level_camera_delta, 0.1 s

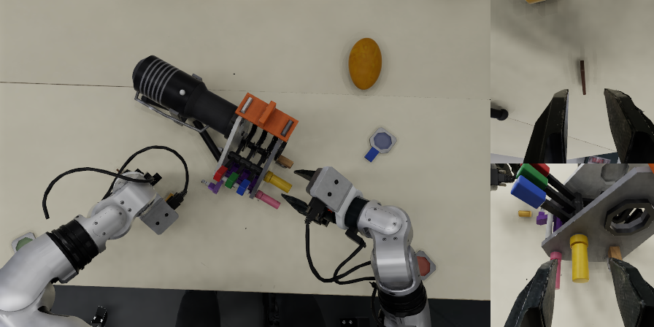R 80 706 143, -75 48 46, 51 -2 86, 38. L -206 782 160, -26 92 28, -71 1 -70, 26. Camera 840, 0 97 25, 100 0 0

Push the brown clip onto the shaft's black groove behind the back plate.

R500500500500500500499 L499506503505494507500
